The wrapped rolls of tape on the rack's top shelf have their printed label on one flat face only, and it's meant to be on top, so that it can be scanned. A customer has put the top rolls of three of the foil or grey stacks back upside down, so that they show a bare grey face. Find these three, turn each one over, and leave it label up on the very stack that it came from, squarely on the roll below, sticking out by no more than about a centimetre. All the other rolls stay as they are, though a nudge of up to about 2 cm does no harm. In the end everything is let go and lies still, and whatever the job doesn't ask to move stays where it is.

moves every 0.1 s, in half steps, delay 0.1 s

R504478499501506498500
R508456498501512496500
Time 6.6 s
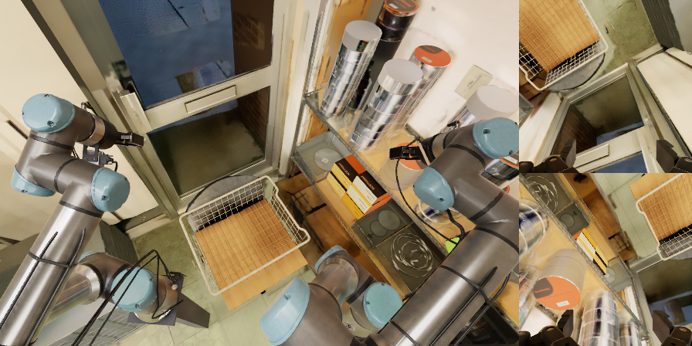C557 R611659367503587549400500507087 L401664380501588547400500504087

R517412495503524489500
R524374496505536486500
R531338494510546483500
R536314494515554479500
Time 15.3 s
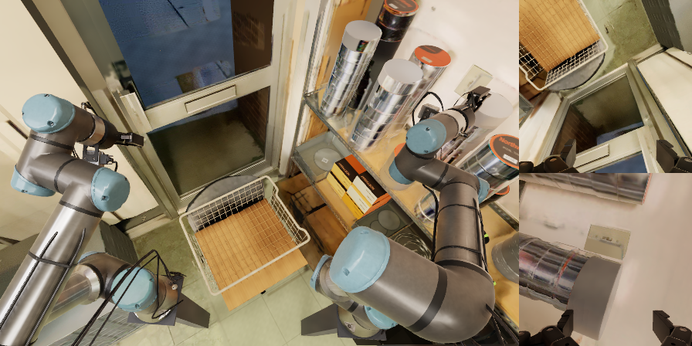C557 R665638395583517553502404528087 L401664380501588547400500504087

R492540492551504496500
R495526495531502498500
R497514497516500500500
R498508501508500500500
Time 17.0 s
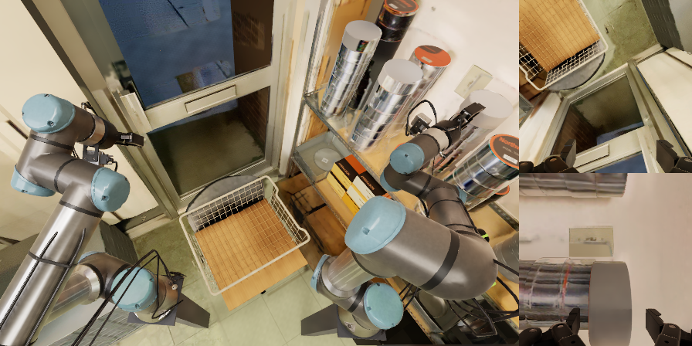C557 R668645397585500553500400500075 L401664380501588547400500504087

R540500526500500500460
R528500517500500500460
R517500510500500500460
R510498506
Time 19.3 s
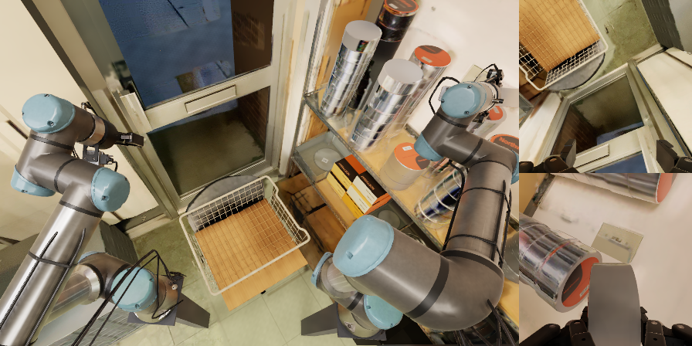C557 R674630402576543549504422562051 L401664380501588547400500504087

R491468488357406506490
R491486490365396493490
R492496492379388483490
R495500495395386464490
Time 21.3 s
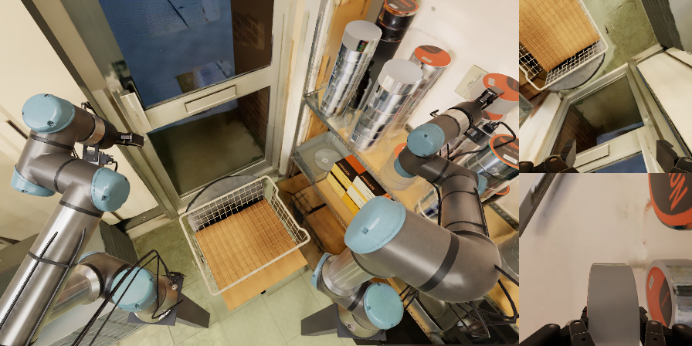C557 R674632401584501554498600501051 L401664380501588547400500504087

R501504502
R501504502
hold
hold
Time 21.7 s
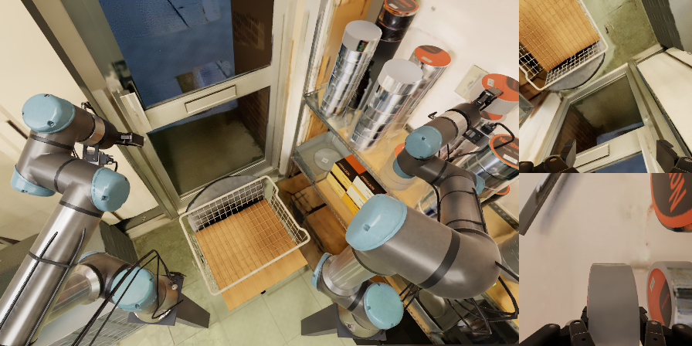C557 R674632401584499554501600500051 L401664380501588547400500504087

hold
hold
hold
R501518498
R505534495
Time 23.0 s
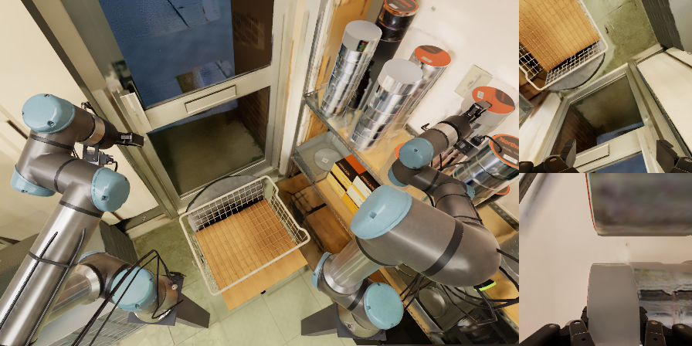C557 R674644401584500554500600500051 L401664380501588547400500504087

R501504498500500500516
R502504499
hold
hold
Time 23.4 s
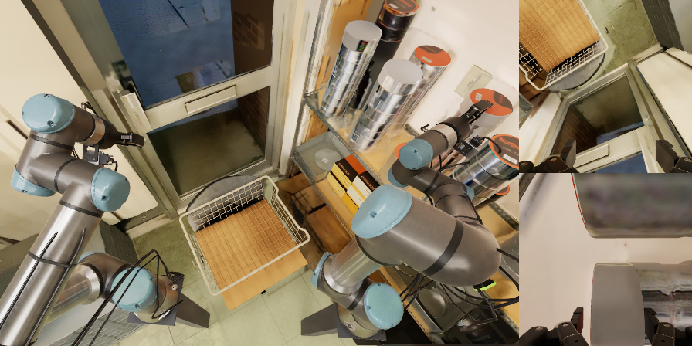C557 R674645401584500554500600500068 L401664380501589547400500504087

hold
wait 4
R469498484500500500519
R439498467500500500519
R429484459500500500519
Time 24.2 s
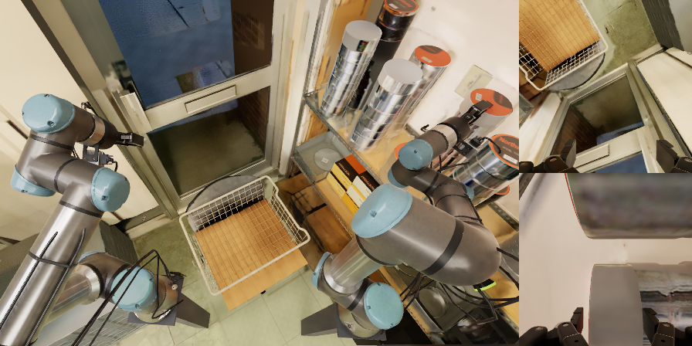C557 R674645400584500554500600500068 L401664380501589547400500504087

R429468459500500500519
R448448471500500500508
R468434482
R493442498
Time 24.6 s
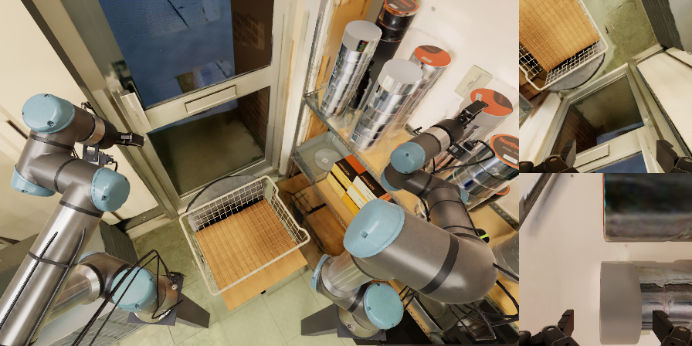C557 R666642396584500554500600500087 L401664380501589547400500504087

R513452509
R528466517
R537476523
R543482528
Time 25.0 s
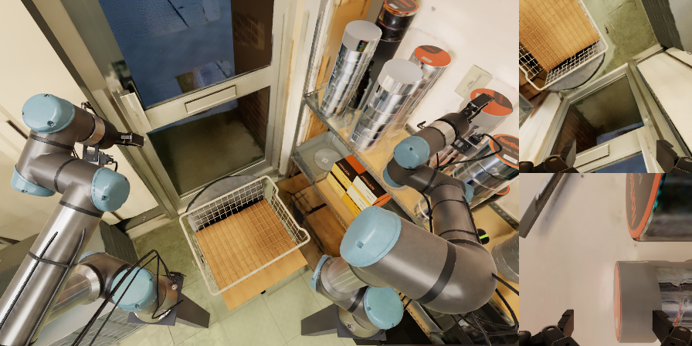C557 R666636396584500554500600500087 L401664380501589547400500504087

R545486529
R547486529
R547486529
R545488529
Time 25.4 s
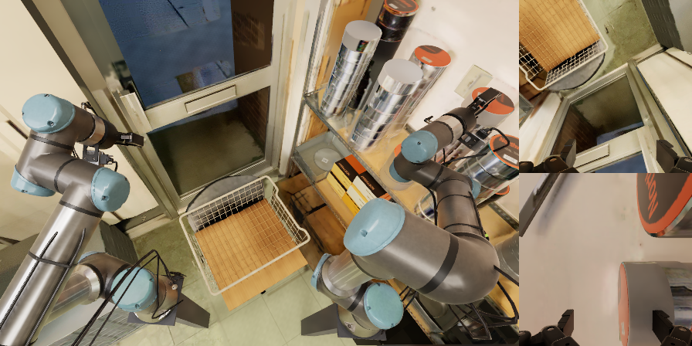C557 R672635400584500554500600500087 L401664380501589547400500504087

R543488528
R532492520
R523494515
R513496509
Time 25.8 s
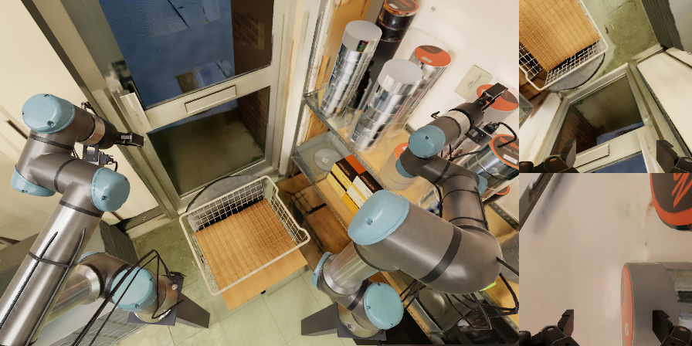C557 R677633403584500554500600500087 L401664380501589547400500504087

R507496504
R503498503
hold
hold
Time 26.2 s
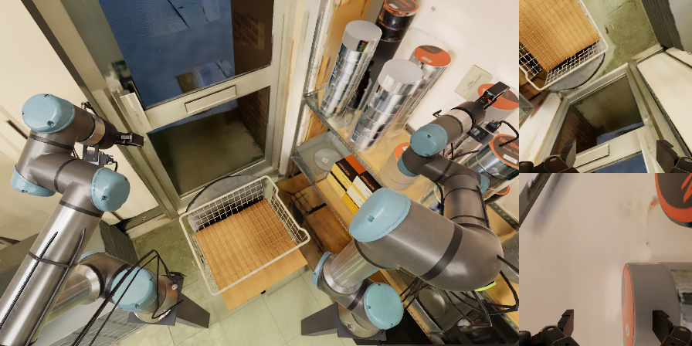C557 R678633403584500554500600500087 L401664380501589547400500504087

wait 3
R485484490
R470468481
R455434473
R445408465
R446410475501498504500
R448418485500496508500
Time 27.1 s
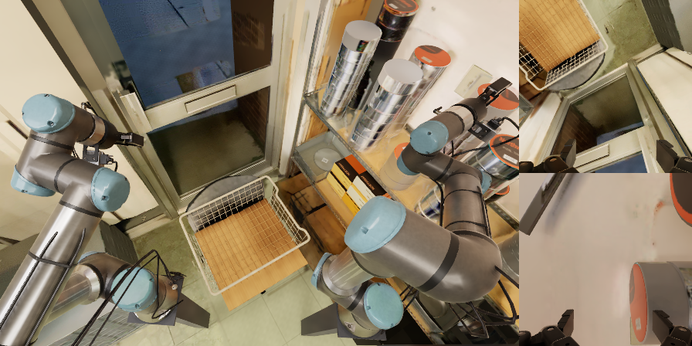C557 R674627401584500554500600500087 L401664380501589547400500504087

R449446510503490520500
R446470531505486532500
R434490564505480550500
R420502588506476567500
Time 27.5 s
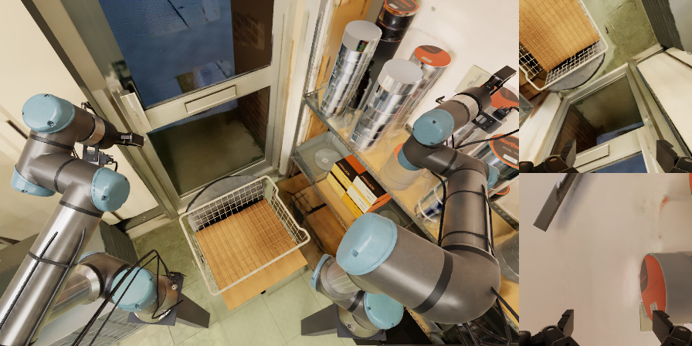C557 R668620402582506557492600501087 L401664380501589547400500504087

R404510611505476588500
R389516626503478603500
R381518634499484612500
R376522638495490619500
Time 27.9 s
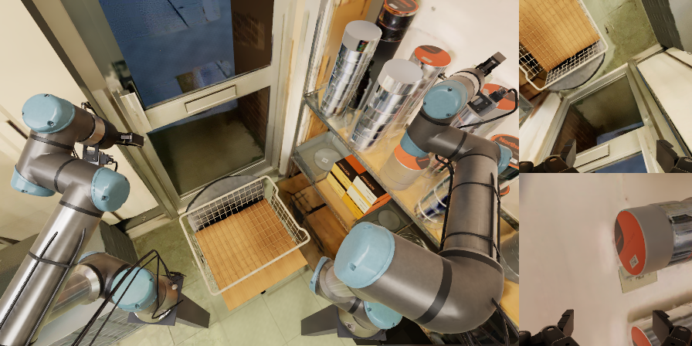C557 R658620415570530565460592500087 L401664380501589547400500504087

R373524636489500621500
R373522634484508623500
R376522631479518620500
R378520629474526617500
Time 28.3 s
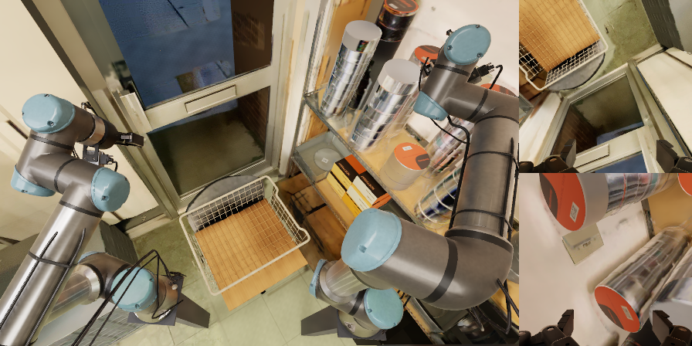C557 R643623432545562565421561497087 L401664380501588547400500504087

R388518615471530605500
R400516604468532594500
R419514582471528574500
R434512564474524557500
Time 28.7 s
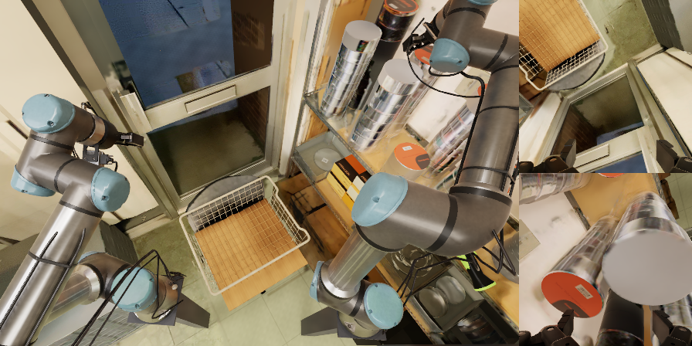C557 R630625447518583553402520502087 L401664380501588547400500504087

R455510541481516536500
R471508524489510522500
R483504513493506512500
R491504506497502505500
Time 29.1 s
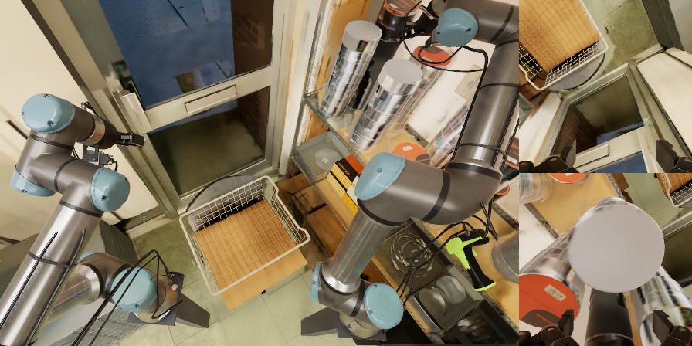C557 R624626453505589545400501509087 L401664380501588547400500504087

R495502504
R497502503
hold
hold
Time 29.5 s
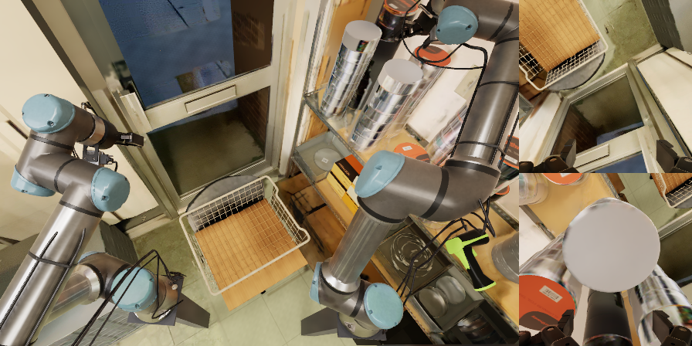C557 R624626454504590544400500510087 L401664380501588547400500504087

hold
hold
hold
R503514520500500500460
R507530540500500500460
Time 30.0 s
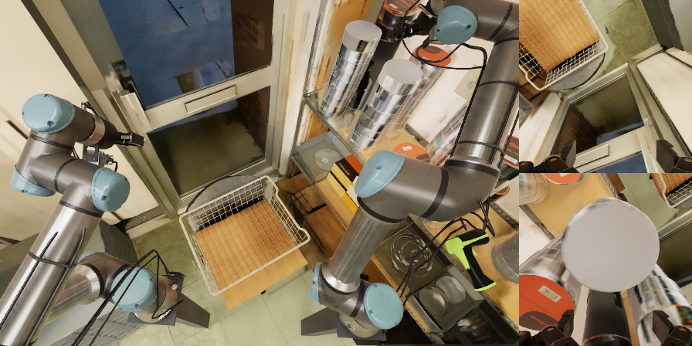C557 R623626454504590544400500509087 L401664380501588547400500504087

R510556551500500500460
R509574558
R508588544500502500460
R505598528500502500476
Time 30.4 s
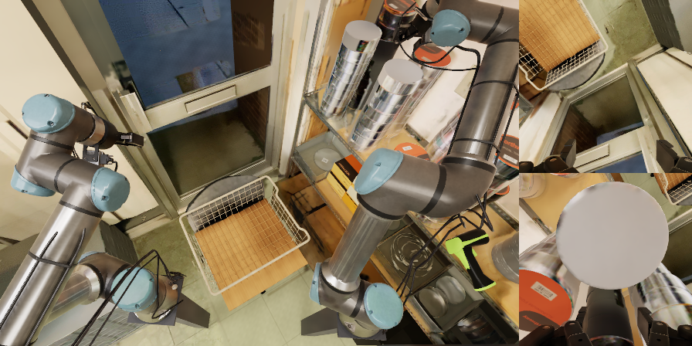C557 R624631459504590544400500509052 L401664380501588547400500504087

R502578499500500500488
R498552471500500500488
R495526452
R495510437
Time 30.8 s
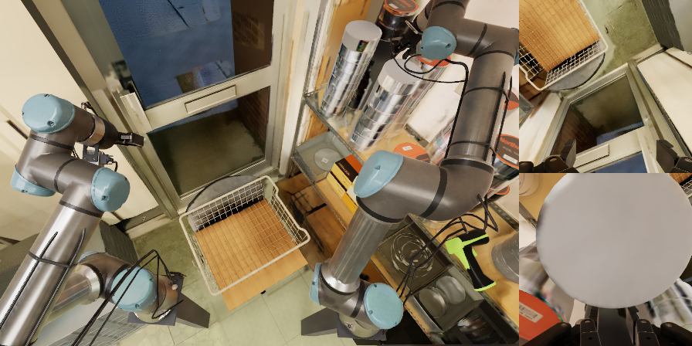C557 R624642461504590544400500510035 L401664380501588547400500504087

R496500431
R496496431
R496494447
R498496463
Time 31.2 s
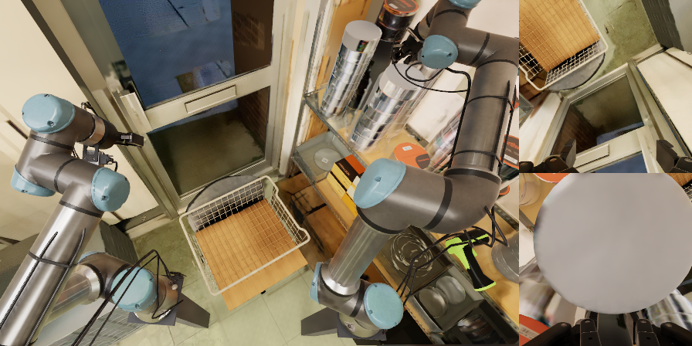C557 R624642453504590544400500510035 L401664380501588547400500504087

R499474482
R501450496
R500436492505506503540
R501428487510512506540
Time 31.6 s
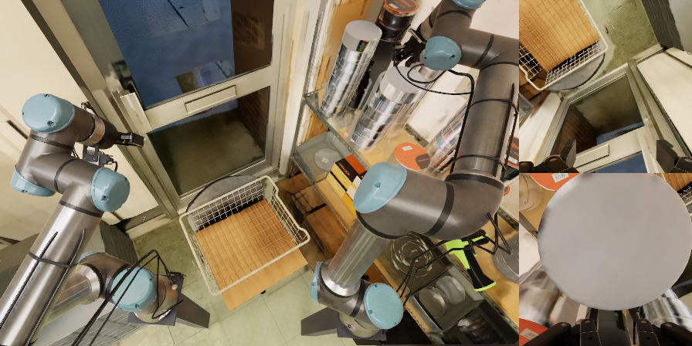C557 R623640450504590544400500510035 L401664380501588547400500504087

R497440459522528513540
R495450435532540520540
R488456402550556530540
R485462376561568539524
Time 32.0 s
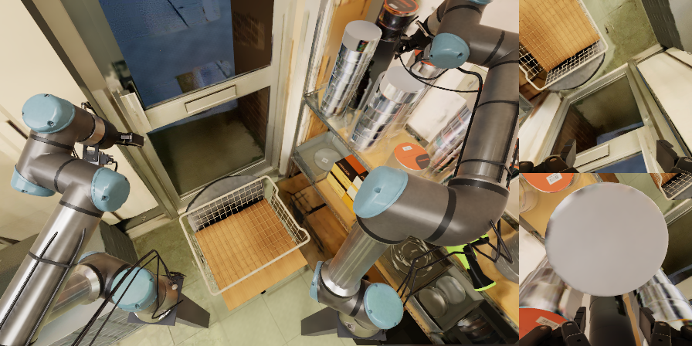C557 R623632447505586550402494519069 L401664380501588547400500504087

R481466356570574551512
R480466342576578560512
R478476344581574567500
R478484351584570572500
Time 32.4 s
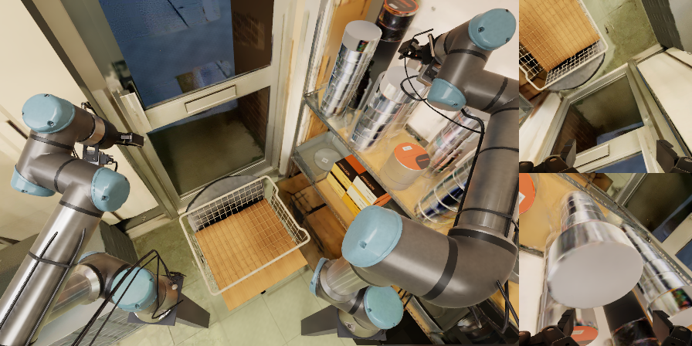C557 R621628431508570570415468542087 L401664380501588547400500504087

R482512381586564578500
R485536409587558582500
R489562439588548586500
R491582461589540590500
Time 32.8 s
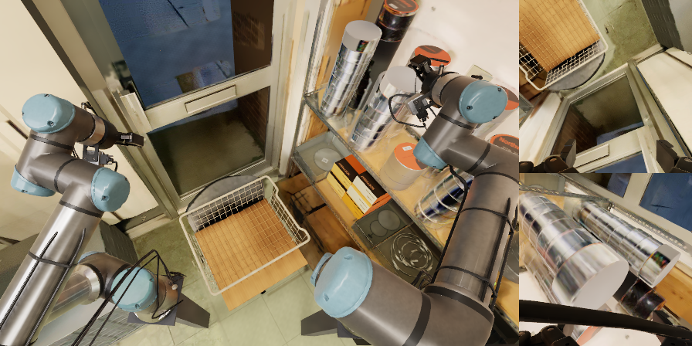C557 R620628416512545589445429543087 L401664380501588547400500504087

R493588475583530585500
R493588481580522580500
R494576485566514567500
R494562487555510556500
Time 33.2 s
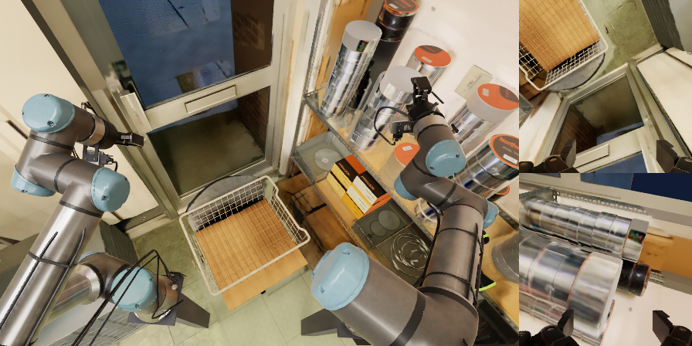C557 R619638413516516597480404519087 L401664380501588547400500504087

R495542491535504538500
R498526492521502523500
R499516496511502511500
R499508498505500505500
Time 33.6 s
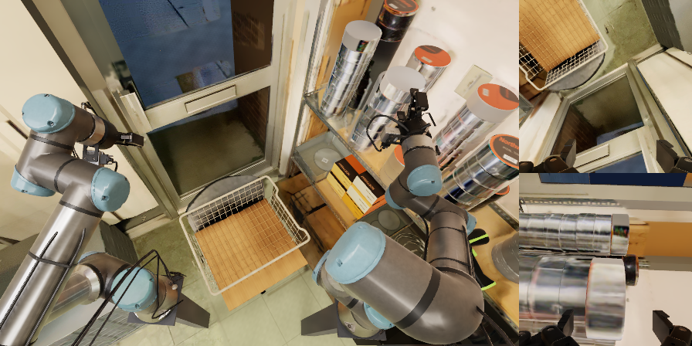C557 R618643412517501599498400502087 L401664380501588547400500504087

R502506499
R502504499
hold
hold
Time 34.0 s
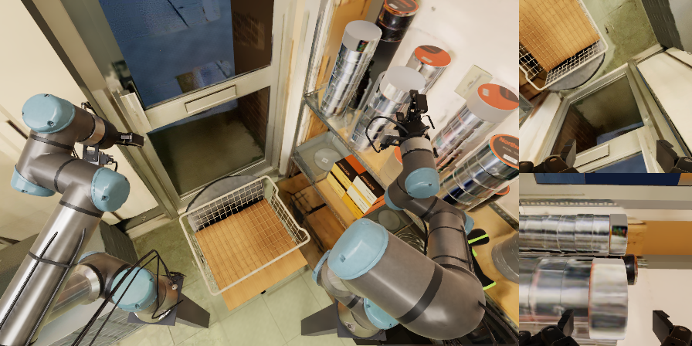C557 R618644412517500599499400500087 L401664380501588547400500504087

hold
hold
hold
R500498516500500500488
R503500532500500500488
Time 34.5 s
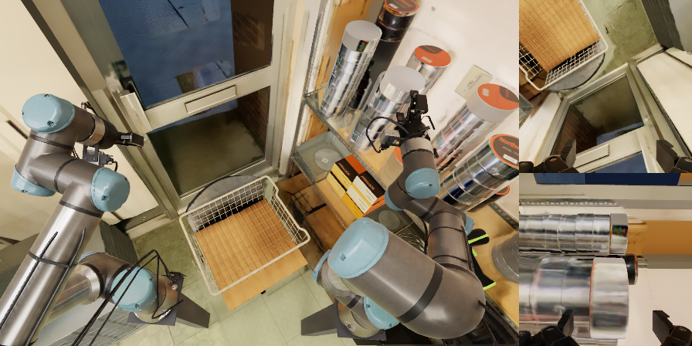C557 R619645412517500599500400500087 L401664380501588547400500504087

R503498549500500500488
R505498563
R503498565
R503498565
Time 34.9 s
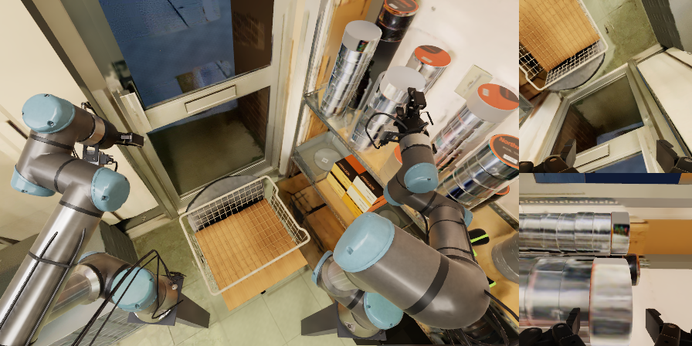C557 R619645418517500599500400500075 L401664380501588547400500504087

R503498549500500500460
R501498533500500500460
R501498518500500500460
R498498509
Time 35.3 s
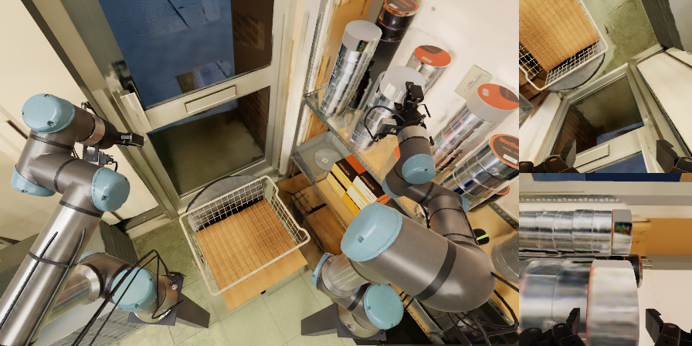C557 R620645423517500599500400500069 L401664380501588547400500504087

R499498504500500500460
R499498502500500500460
R499498502500500500460
R500498500500500500460
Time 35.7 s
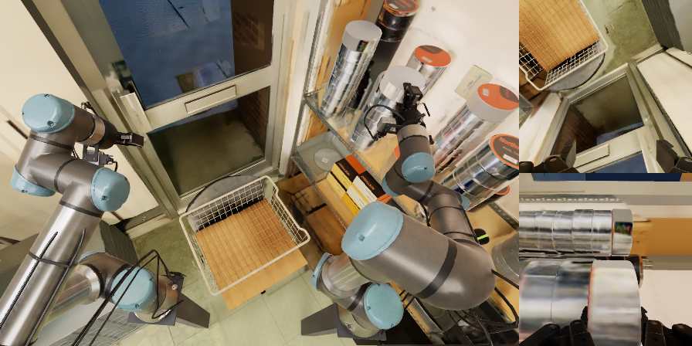C557 R620645424517500599500400500051 L401664380501588547400500504087

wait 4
R500486500
R500474500
R500450500483500484490
R500432500465498470490
R499422498441492452490
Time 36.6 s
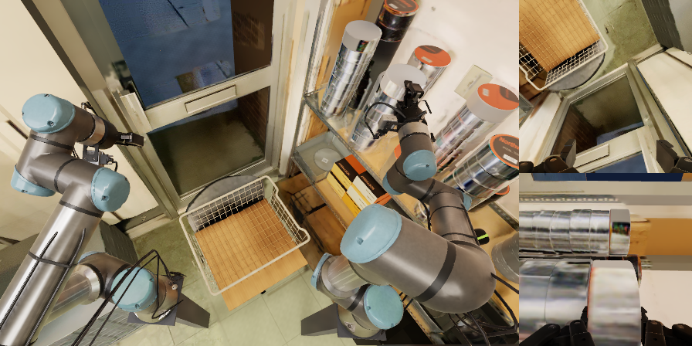C557 R620642424517502599498400503051 L401664380501588547400500504087

R499418496423488438490
R496420493409476423490
R494422491398466416490
R492432488394448407490
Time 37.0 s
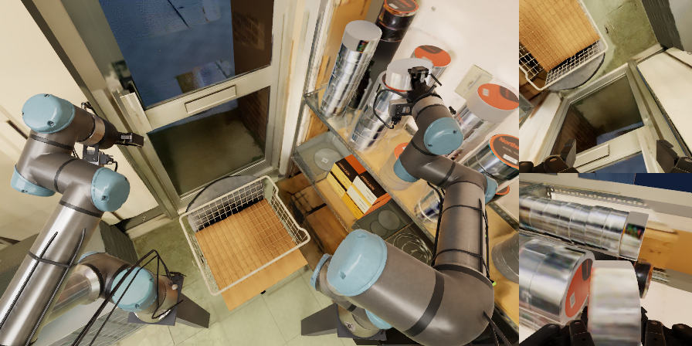C557 R621633425516526595475408530051 L401664380501588547400500504087

R492440486390434401490
R492454486393418397490
R492468486399404395490
R492484486413394395490
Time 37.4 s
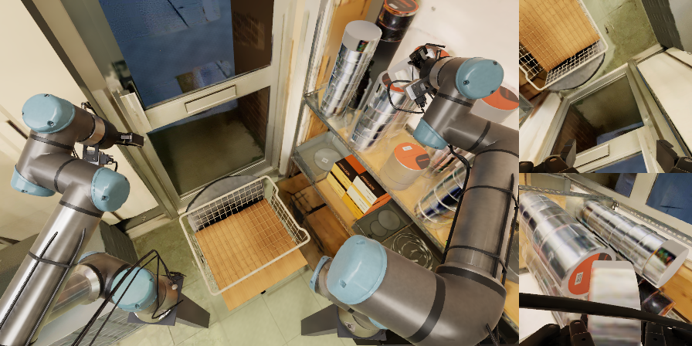C557 R621626425514558580437443552051 L401664380501588547400500504087

R492496488430386397490
R496498493453384397490
R497498497474382395490
R498500501495386391490
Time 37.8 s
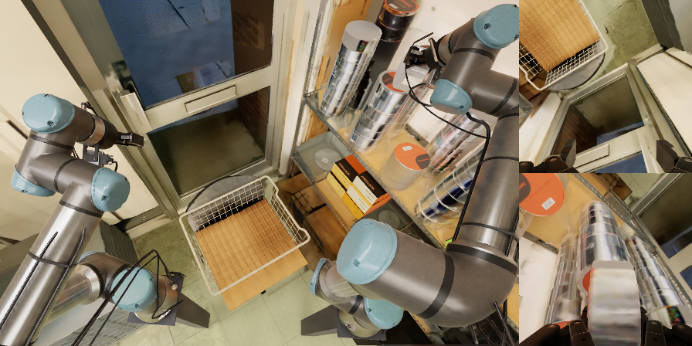C557 R620624423511576564403493525051 L401664380501588547400500504087

R499502502515388386490
R499512504534398381490
R501522504547406375490
R501538502558422372490
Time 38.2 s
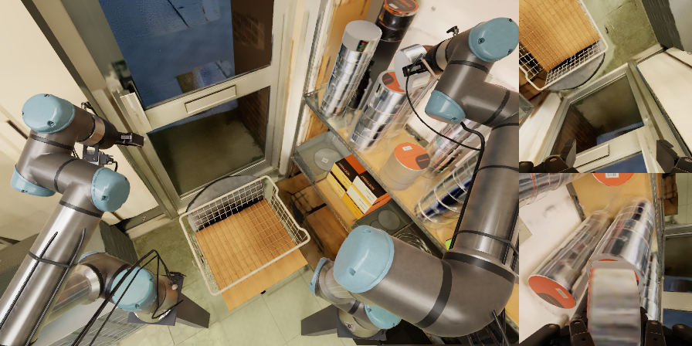C557 R620624424513565575414544476051 L401664380501588547400500504087

R500550500566434370490
R497550497569448373490
R496546493570460375490
R494532491566472385490
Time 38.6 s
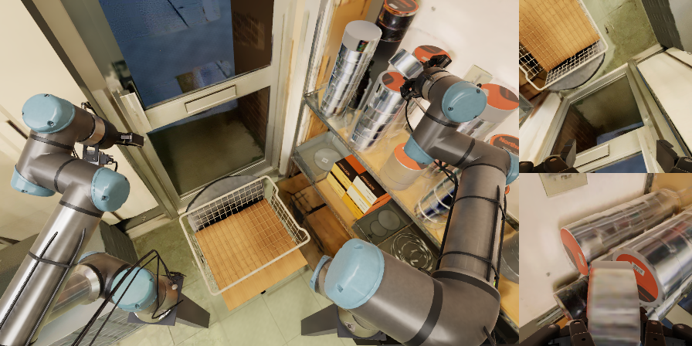C557 R620629425516538591449582474051 L401664380501588547400500504087

R494522491562482394490
R494514491547490421490
R495508491531496448490
R496506493517498471490
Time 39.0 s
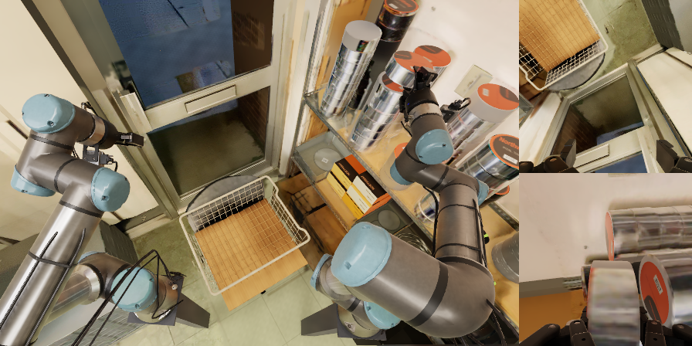C557 R620631424517504599494600497051 L401664380501588547400500504087

R499506496508500485490
R499504498502500493490
R500504500
R500504500
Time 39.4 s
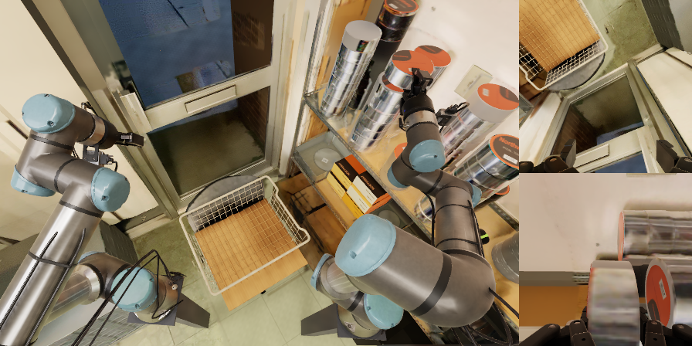C557 R619632424517500599500600500051 L401664380501588547400500504087

hold
hold
hold
hold
hold
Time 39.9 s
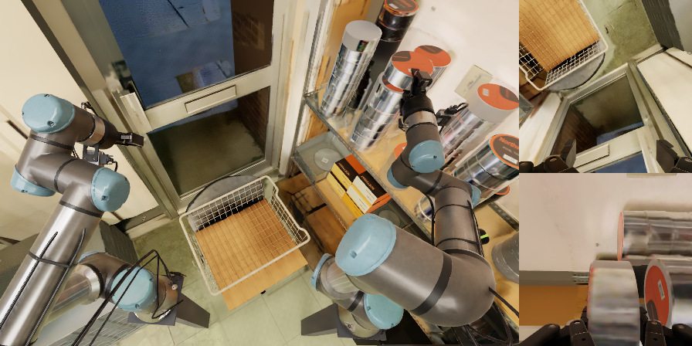C557 R619632424517500599501600500051 L401664380501588547400500504087

hold
hold
hold
hold
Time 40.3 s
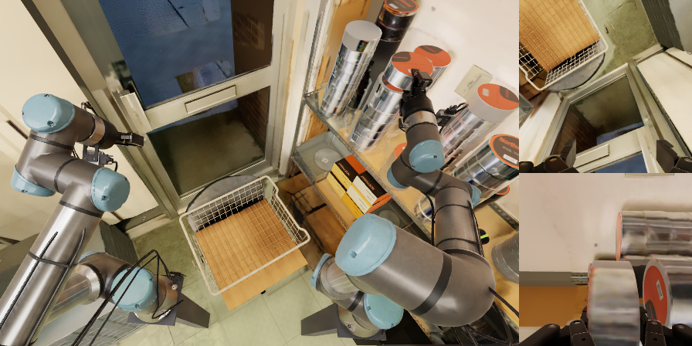C557 R620633424517501599500600499051 L401664380501588547400500504087

R502514501
R504534501
R507550502
R507568502
R507568502
R504568501
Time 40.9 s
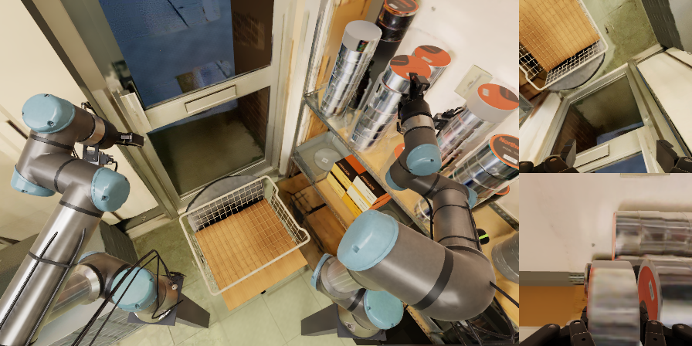C557 R620637424517500599501600500051 L401664380501588547400500504087

R504552501500500500517
R504536501500500500517
R502522499500500500517
R502514499500500500517
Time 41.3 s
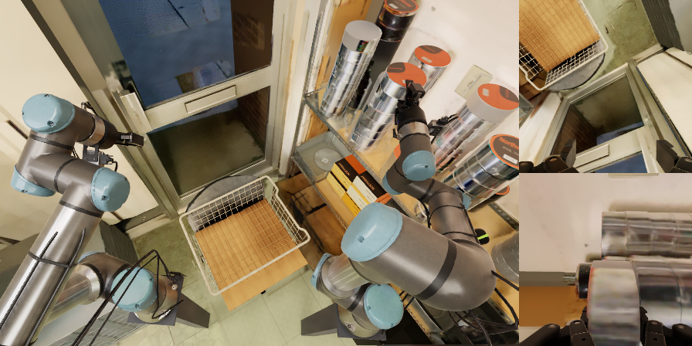C557 R620643424517500599501600500051 L401664380501588547400500504087

R502510499500500500516
R502508501
R502508501
R502506501
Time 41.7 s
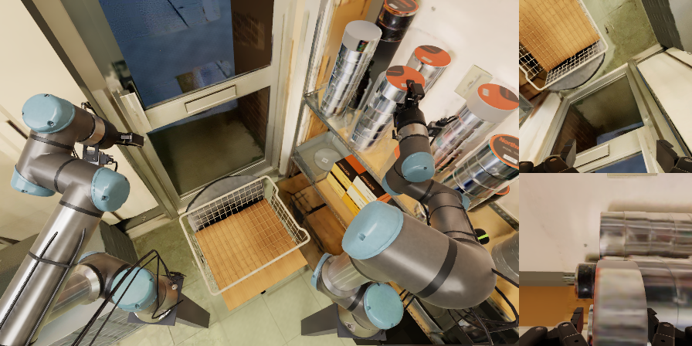C557 R620644424517499599501600500068 L401664380501588547400500504087

hold
hold
hold
hold
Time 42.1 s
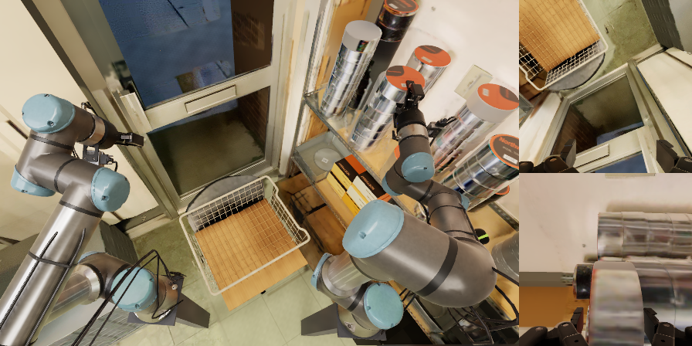C557 R621645424517500599501600500068 L401664380501588547400500504087

R492498465500500500519
R485498431500500500519
R483482422500500500519
R483468422500500500519
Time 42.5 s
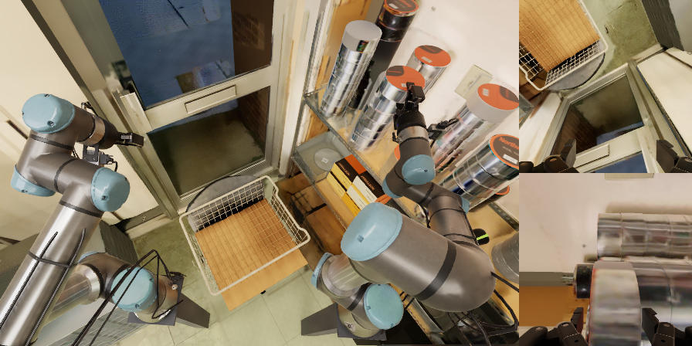C557 R620645421517500599500600500073 L401664380501588547400500504087

R489448443500500500508
R492434465
R498442494
R502452516
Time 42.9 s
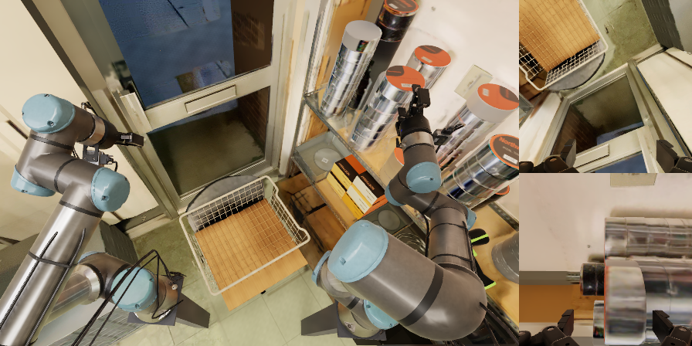C557 R619640414517500599500600500087 L401664380501588547400500504087

R505466534
R506474546
R506482552
R507484556
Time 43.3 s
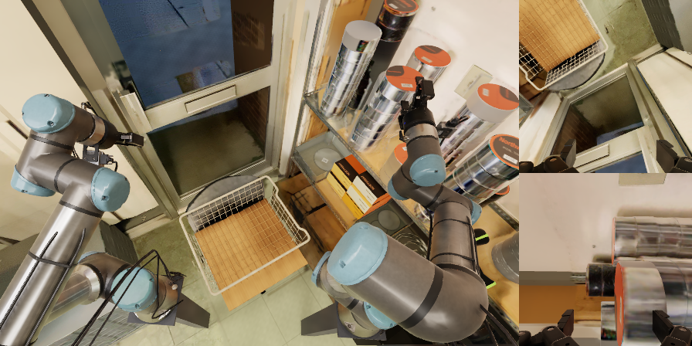C557 R619635417517500599500600500087 L401664380501588547400500504087

R507486556
R508486558
R509486556
R508488554
